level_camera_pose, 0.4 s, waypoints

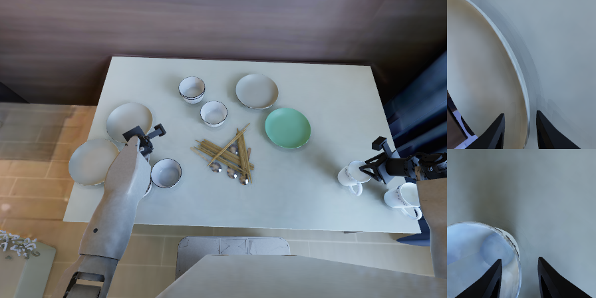R 520 747 253, -32 89 33, 80 6 60, 33. L -336 809 389, -37 76 53, 43 65 -63, 29. Base. Head 0 67. Camera 841, 1 92 39, 100 -1 0
R630687313468589533580506560033 L416702347463576553543565437029 B500500500 E500500

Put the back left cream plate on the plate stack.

R630687314469589533579505560000 L417702347463576553543565437000 E500501
